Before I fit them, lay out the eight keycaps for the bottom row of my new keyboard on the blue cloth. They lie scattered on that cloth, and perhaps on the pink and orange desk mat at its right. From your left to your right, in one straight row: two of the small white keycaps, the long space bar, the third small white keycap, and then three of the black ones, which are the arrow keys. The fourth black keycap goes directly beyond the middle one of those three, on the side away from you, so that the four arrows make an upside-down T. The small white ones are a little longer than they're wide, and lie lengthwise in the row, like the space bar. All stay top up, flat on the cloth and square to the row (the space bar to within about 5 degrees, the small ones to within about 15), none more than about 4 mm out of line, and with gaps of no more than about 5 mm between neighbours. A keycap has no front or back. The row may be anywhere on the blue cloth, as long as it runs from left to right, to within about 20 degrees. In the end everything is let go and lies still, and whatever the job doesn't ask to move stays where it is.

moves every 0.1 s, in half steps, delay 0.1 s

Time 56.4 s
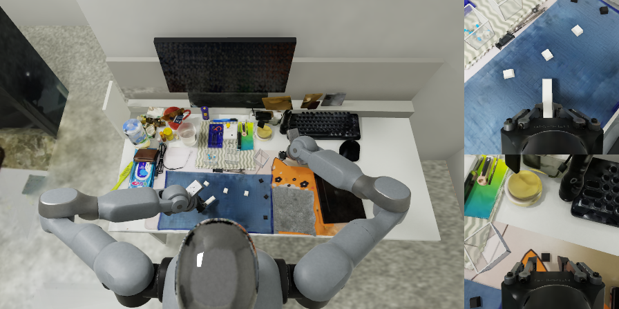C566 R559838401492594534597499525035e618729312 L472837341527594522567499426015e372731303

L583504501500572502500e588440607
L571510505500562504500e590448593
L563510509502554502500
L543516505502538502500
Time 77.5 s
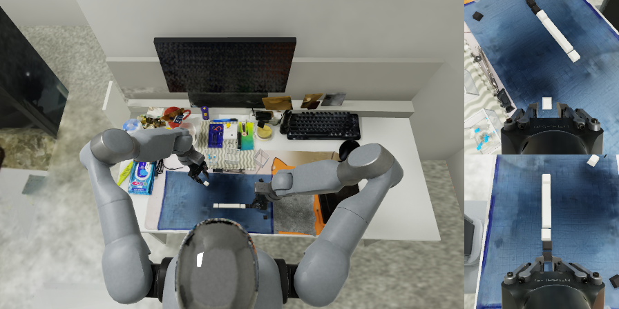C566 R523844341465594500501500600014e602702329 L470841368528594480443499418033e412699338

R498500500502500500521
R498500500502500500521
R500500496500498500516
R500500496500498500505
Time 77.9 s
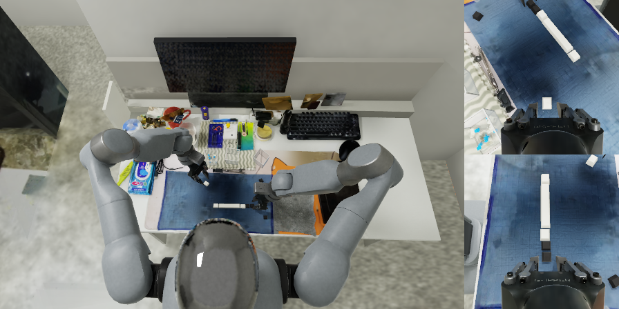C566 R523844342465594501501499600031e602702329 L470841368528594480443499418033e412699338

hold
hold
hold
R500490500
R500480500
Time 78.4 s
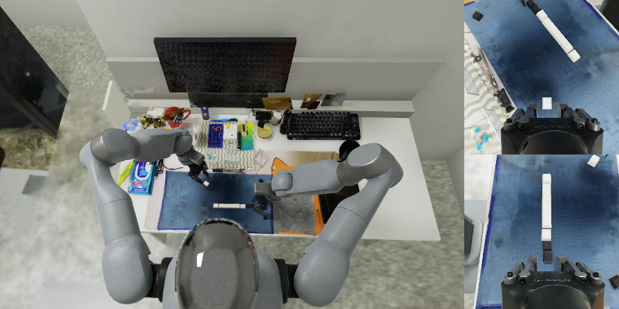C566 R523844341465594501500499600034e602701329 L470841368528594480443499418033e412699338

R515476488
R531478475
R555486454
R566490443498498500500
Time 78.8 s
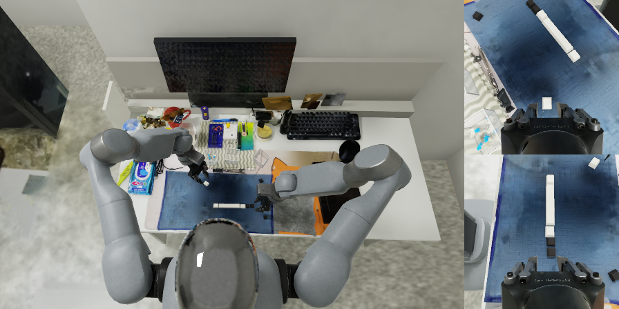C566 R527840338465594501499499600034e606698326 L470841368528594480443499418033e412699338

R559500447e555500450
R544506459e546508457
R524506477
R507502489
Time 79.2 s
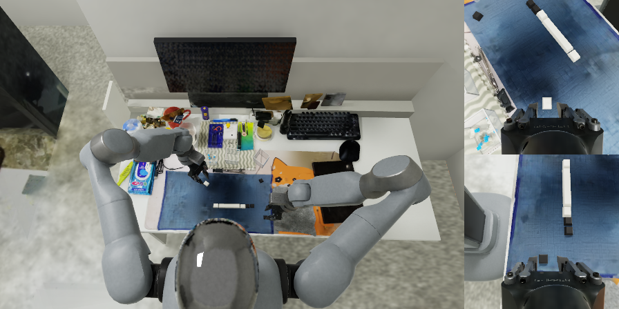C566 R537840330465594500498499600034e615697318 L470841368528594480443499418033e412699338

hold
hold
R500512500
R498526498
R500526502
